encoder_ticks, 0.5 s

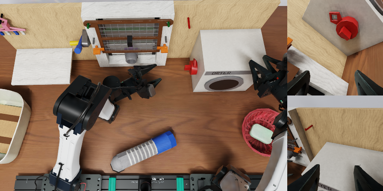R joints -37 61 46 -6 -59 -13, 324 -316 309, 90 38 -20, 37 -92 -9, 42. L joints -24 131 43 87 36 47, 385 -38 99, 48 -88 -1, -60 -33 -73, 57. Camera 13 8 914, 33 0 -94, 0 -100 0
1626,2746,2573,1978,1379,1897,42,1774,3535,2535,3041,2461,2579,57

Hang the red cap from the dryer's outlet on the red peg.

1530,2781,2580,1980,1245,1788,42,1738,3632,2762,2920,2597,3065,57
